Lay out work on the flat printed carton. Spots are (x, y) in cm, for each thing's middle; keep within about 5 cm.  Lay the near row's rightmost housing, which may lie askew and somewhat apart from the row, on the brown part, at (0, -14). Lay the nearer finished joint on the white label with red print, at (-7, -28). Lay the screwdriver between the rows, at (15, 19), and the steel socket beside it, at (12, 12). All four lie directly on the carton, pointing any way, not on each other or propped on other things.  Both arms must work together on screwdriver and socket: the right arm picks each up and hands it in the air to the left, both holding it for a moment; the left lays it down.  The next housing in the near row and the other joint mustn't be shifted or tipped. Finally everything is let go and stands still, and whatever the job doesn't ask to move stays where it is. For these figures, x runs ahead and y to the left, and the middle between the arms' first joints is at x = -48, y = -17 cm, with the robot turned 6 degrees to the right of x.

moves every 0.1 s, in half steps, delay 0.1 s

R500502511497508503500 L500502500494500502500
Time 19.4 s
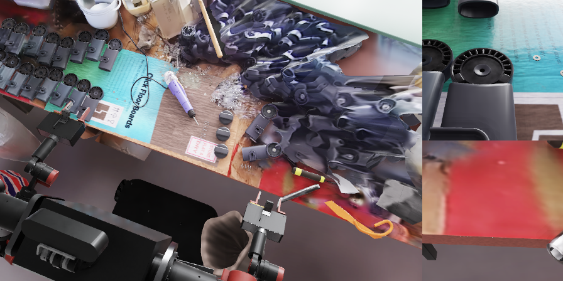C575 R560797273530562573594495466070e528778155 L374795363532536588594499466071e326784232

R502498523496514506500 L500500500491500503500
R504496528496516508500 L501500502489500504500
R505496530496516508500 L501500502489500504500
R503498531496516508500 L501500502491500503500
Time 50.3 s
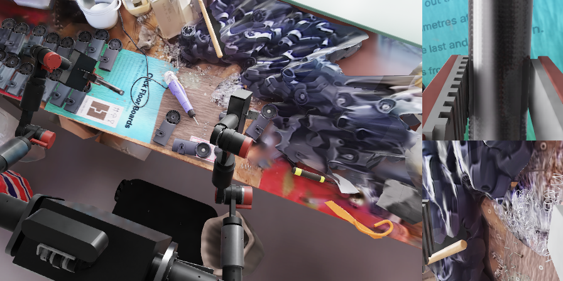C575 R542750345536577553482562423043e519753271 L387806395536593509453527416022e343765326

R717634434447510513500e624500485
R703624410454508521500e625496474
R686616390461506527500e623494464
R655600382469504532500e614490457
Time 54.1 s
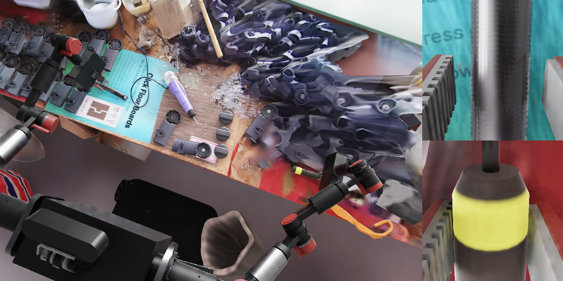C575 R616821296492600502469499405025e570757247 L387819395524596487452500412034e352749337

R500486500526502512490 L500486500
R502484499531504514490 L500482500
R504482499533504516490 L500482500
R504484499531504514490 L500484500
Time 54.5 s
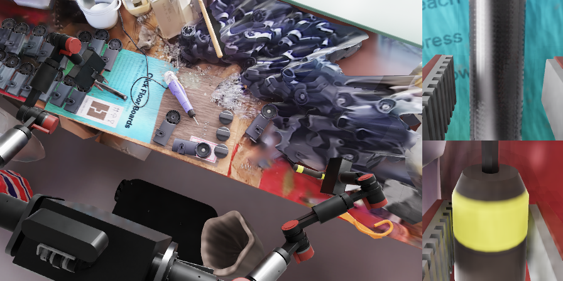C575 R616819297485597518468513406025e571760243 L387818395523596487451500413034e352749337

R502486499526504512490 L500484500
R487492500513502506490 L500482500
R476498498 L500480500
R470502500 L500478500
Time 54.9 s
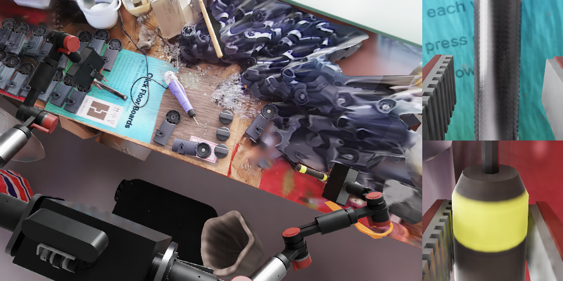C575 R615816296478591536464526411025e571764237 L387813395523596487451500413034e352748337

R472502499 L498478501
R472500499 L500478500
R470500500 L500478500
R470502500 L500478500
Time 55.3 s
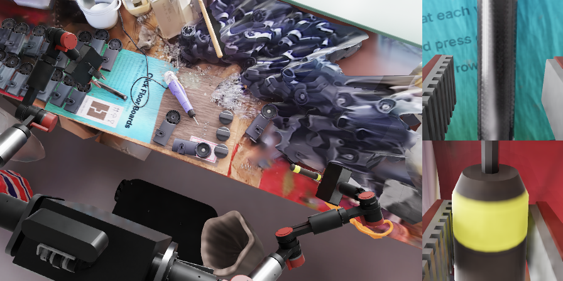C575 R609816296478591536464526411025e567768237 L387809395524596487451500413034e351747338

R483502500 L500488500
R479490507504500499490 L511486494503500497500
R469478515505502496490 L523478487507498495500
R442460527509502495490 L544462475513498495500
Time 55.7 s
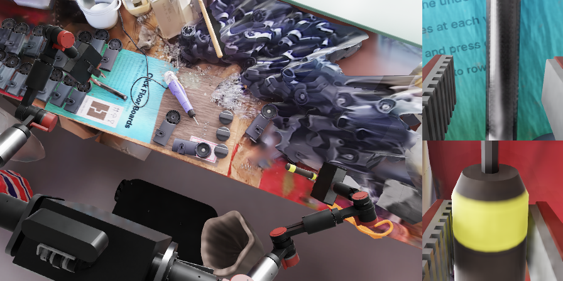C575 R604814297479590537464528411025e562771238 L389804395525596489452503412034e352749337

R423444539514502491490 L559450464518498491500
R413442542513502489490 L566448459519498489500
R412442540514502491490 L564448460520498491500
R413442542514502491490 L565446462520498491504
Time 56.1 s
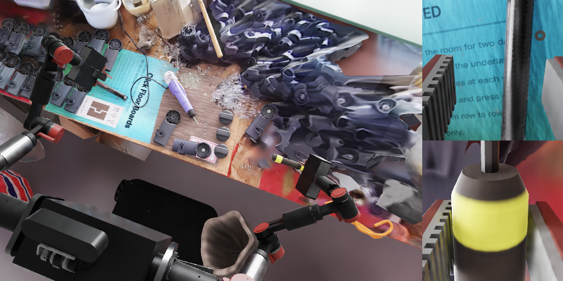C575 R589802305487588546464539415025e549776241 L401793388532595503455518413034e355758331

R415442541513504489490 L565446462520498491500
R413440542515502488490 L567442461520500491500
R414440539514502491490 L566444464520498491500
R414440539514504491490 L566444464520498491500
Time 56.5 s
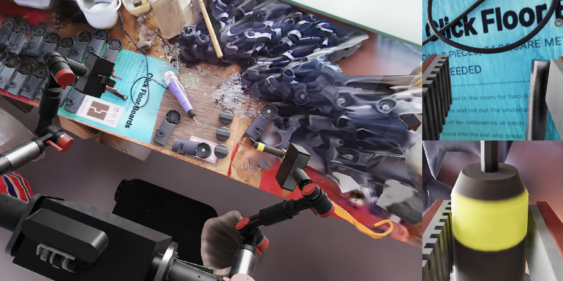C575 R570789314495583555466550421025e534778246 L416780379538591518458535416037e362764326

R415440541513502489490 L567444461520498491500
R412438540513502489490 L567442461520498491505
R412438540514504491490 L567442461520500491505
R415440541514502491490 L566442464520498491500
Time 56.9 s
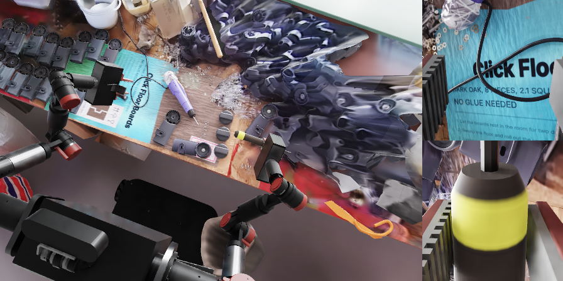C575 R551777322502578562468559426025e521777249 L430768371544584533462550422041e372765322

R415440541515502488490 L566442464520498491500
R414438539515504488490 L565442462520498491500
R414438539513502489490 L565440462522498490500
R416438539513502489490 L567440463522498490500
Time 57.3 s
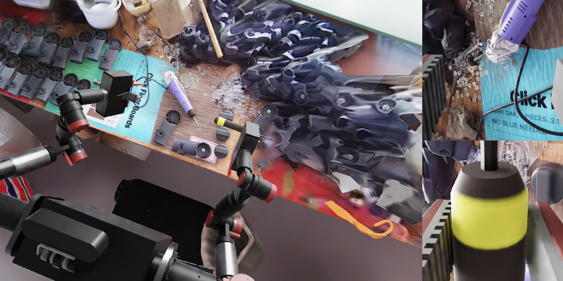C575 R533764331510571570471570434025e509774252 L444755363548575546467564430042e381763319

R416438539514504491490 L566442464520498491500
R414438539514504491490 L566440464520498491506
R415436541515502488490 L565440462520498491506
R414436539515502488490 L565440462522498490500
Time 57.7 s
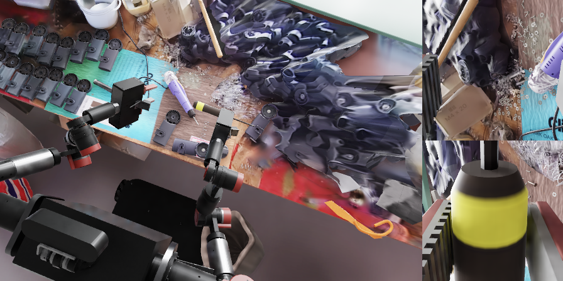C575 R515751340518562577475578443025e499769255 L459743355553563557474576441046e390759316

R416438539513504489490e478468523 L567440461522498490500
R438454529510502492490e496474523 L547456472514498493500e538486476
R462470518506500494490 L530470483509500495500e528494477
R482484509 L514486491
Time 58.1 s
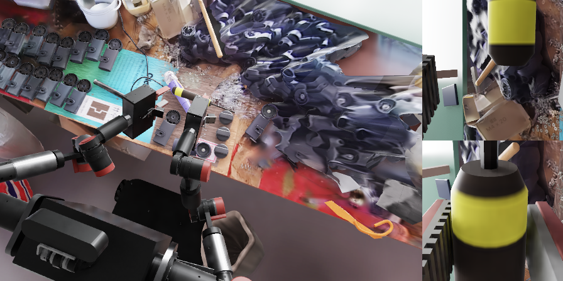C575 R500740347523554581480584450025e494763258 L471731348556551566480585451047e398754313

R494496502 L504498499
hold
hold
L506508504
L514516510499498498500
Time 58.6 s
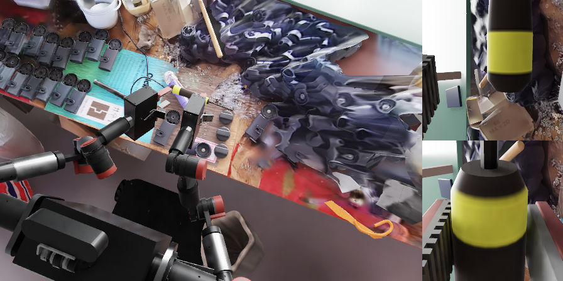C575 R498739348524553581481585450025e494762259 L472730347556550566481586452047e399754311

L517518511
L516520514499500498500
Re515500505 L513516512e498518484
Re517500507 L513514512e502514482
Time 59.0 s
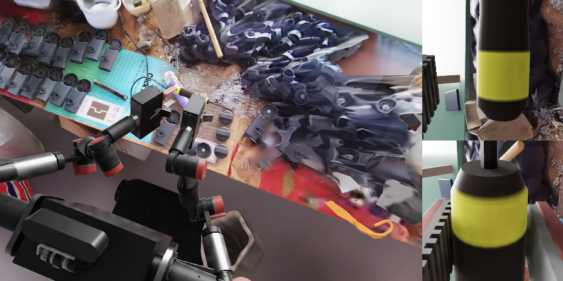C575 R498739348524553581481585451025e494762259 L475734350556549566482586452047e398757311

L516514515
L515514518
L515514518
L511510513
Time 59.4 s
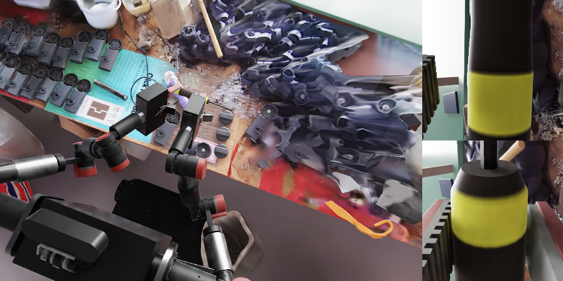C575 R498738348524553581481585451025e495762260 L478736353557549566482586452047e398758309

L507506508
L504504505499500498460e504506488
L501500502499500498460e504506488
L500502500500498500463
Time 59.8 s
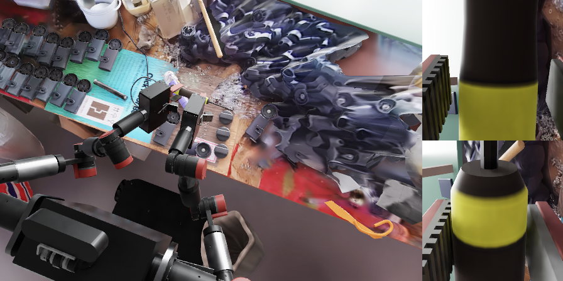C575 R498738348524553581481585451025e495762260 L480739355556549566483586451032e397759308

L500500500500500500474
L500500500500500500474
L500500500500500500474
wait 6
R500500500500500500519
R500500500500500500519
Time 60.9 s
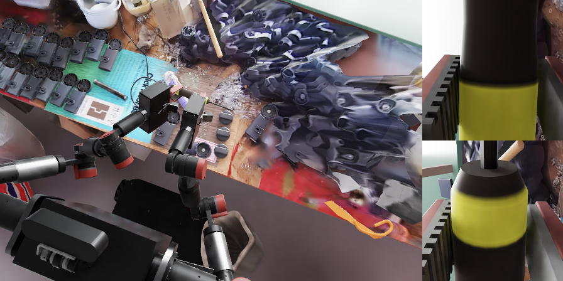C575 R498739348524553581481585450025e495762260 L480739356556549567483586451027e397759308

R500500500500500500514
hold
hold
hold
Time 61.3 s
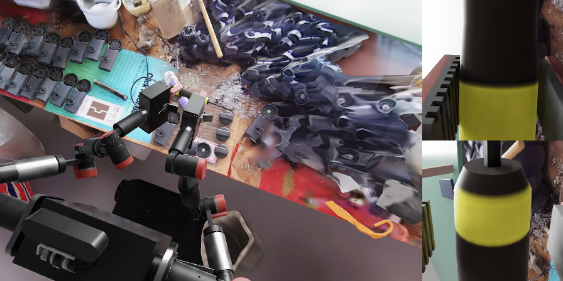C575 R498738348524553581480585451043e495762260 L480739355556549566482586451027e397759308

hold
R504472482500500500514 L494480502
R506442464500500500514 L487460505
R505432460500500500519 L485452505
R505430460500500500513 L485452505
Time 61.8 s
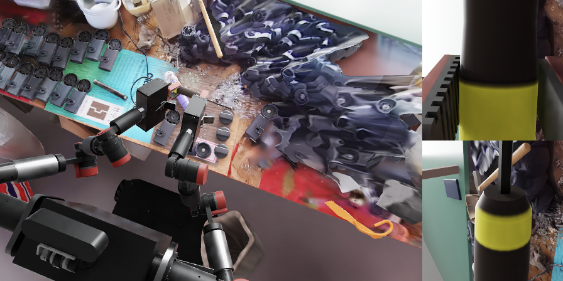C575 R499730343524553582481585451060e495758263 L478734356556550566482585451027e399757309

R503460478501500502506 L491474503
R499490496 L498494501
hold
hold
